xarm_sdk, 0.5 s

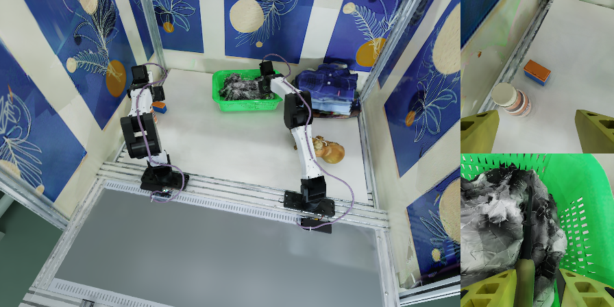R 607 -69 85, 71 -1 -71, 21 -95 22, 33. L 306 443 205, 67 28 -69, 39 -92 0, 64. Camera -502 -85 981, 58 12 -81, 20 -98 0
right.set_servo_cartesian([606.7, -69.3, 84.9, 162.7, -42.1, 24.3])
right.set_gripper_position(304)
left.set_servo_cartesian([306.3, 443.0, 205.4, 179.6, -46.7, 23.1])
left.set_gripper_position(588)

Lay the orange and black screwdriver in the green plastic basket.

right.set_servo_cartesian([589.0, -74.5, 125.4, 163.1, -40.0, 24.4])
right.set_gripper_position(305)
left.set_servo_cartesian([306.3, 443.2, 205.3, 179.6, -46.6, 23.1])
left.set_gripper_position(596)
